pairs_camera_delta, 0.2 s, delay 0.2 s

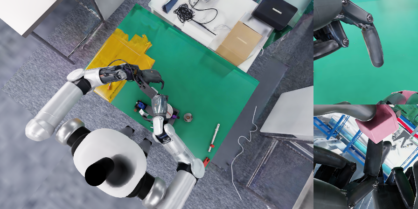R 20 -40 836, 45 -52 73, -31 -86 -41, 13, tips 67 132 55, 53 122 139, 33 96 74, 11 104 76, -12 113 68. L 2 -86 831, 30 60 74, -95 28 16, 42, tips 51 -123 97, 3 -141 151, -10 -96 73, -31 -98 75, -50 -97 68. Camera 1117, 1 -13 -99

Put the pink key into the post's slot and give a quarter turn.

R: grip=-10 thumb thumb_x=+1 thumb_y=+0 thumb_z=+1 index index_x=+0 index_y=+1 index_z=+1 | L: position x=-2 y=-8 z=-2 rotation rx=+0.1 ry=+0.3 rz=+0.0 grip=-1 thumb thumb_x=+0 thumb_y=+0 thumb_z=+0 index index_x=+0 index_y=+0 index_z=+0 middle middle_x=+0 middle_y=+0 middle_z=+0
